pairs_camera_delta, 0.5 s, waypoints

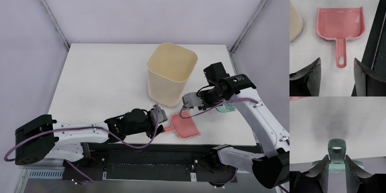R 295 25 746, -6 27 96, -20 -95 26, 24. L 78 130 754, 87 -7 48, 32 83 -46, 54. Camera 835, -1 -50 -87

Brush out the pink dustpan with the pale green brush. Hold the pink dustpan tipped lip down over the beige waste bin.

R: position x=-67 y=+33 z=-8 rotation rx=-5.7 ry=+0.7 rz=+0.1 grip=-24 | L: position x=-70 y=-17 z=-7 rotation rx=+0.3 ry=-3.2 rz=+2.4 grip=-1
